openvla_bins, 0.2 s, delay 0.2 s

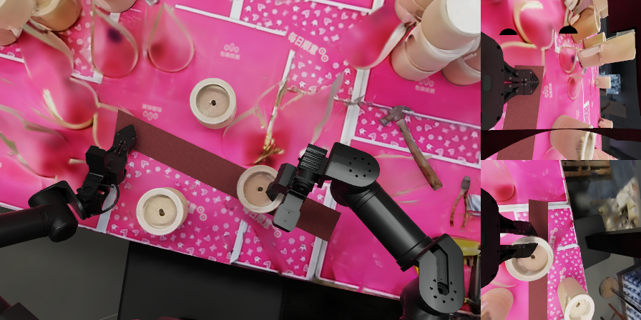R 100 97 1203, -13 32 94, -91 -42 2, 20. L -314 -83 1337, 22 -73 64, 96 28 -2, 0. Camera 1352, 0 -4 -100

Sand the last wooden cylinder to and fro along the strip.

127 130 135 128 128 128 0 128 128 128 128 128 128 0
